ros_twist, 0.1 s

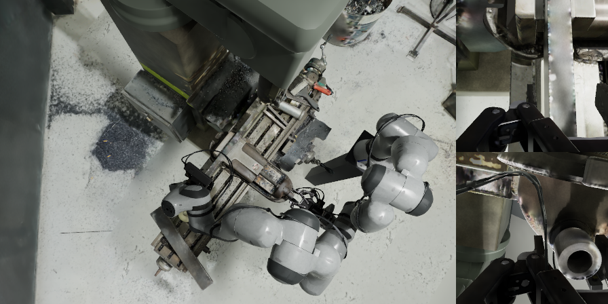R 202 126 14, 100 1 0, -1 98 -18, 46. L 581 309 89, 0 -57 -82, -100 -1 0, 53. Camera 414 355 1410, 11 -14 -98, -79 -61 0

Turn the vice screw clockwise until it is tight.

right_twist: {linear: {x: -0.001, y: -0.004, z: -0.004}, angular: {x: -0.01, y: 0.00, z: 0.02}}
right_gripper: {position: 0.046}
left_twist: {linear: {x: 0.000, y: 0.000, z: 0.000}, angular: {x: 0.00, y: 0.00, z: 0.00}}
left_gripper: {position: 0.054}
